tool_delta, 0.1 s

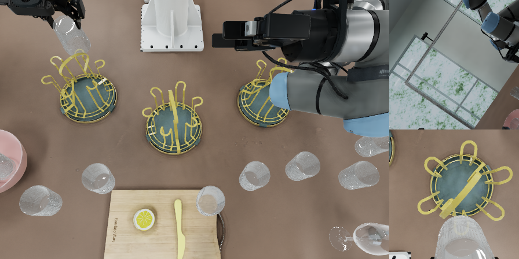R -326 545 555, 0 100 9, -100 0 -3, 67. L 49 274 273, -100 0 -6, -4 82 57, 88. Camera 815, 6 91 41, 100 -7 0

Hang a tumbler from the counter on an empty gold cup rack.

R503501519500500500460 L500500500500500500499
